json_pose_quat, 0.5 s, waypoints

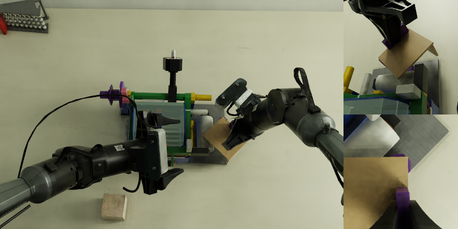R 321 -181 87, 18 19 -96, 70 -71 -1, 10. L 246 -29 156, 36 -80 -49, -87 -10 -48, 99. Camera 3 2 849, 42 -3 -91, 0 -100 4
{"right": {"position": [0.321, -0.181, 0.087], "rotation": [0.054, -0.917, -0.377, -0.123], "gripper": 0.010}, "left": {"position": [0.246, -0.029, 0.156], "rotation": [0.141, 0.560, -0.656, 0.485], "gripper": 0.099}}

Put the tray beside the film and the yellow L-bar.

{"right": {"position": [0.321, -0.181, 0.076], "rotation": [0.054, -0.918, -0.374, -0.123], "gripper": 0.000}, "left": {"position": [0.247, -0.029, 0.156], "rotation": [0.141, 0.560, -0.656, 0.486], "gripper": 0.100}}
